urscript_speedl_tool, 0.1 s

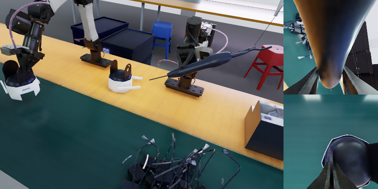R -448 417 702, -23 84 -50, -91 0 42, 3. L 177 331 635, -29 26 -92, -40 -91 -13, 35. Camera 580, 4 58 81, 100 -7 0

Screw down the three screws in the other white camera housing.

speedl(in_tool([0.000, 0.000, 0.000, 0.00, 0.00, 0.00]), a=5) # right
rq_move(255) # right
speedl(in_tool([0.000, 0.000, 0.000, 0.00, 0.00, 0.00]), a=5) # left
rq_move(255) # left
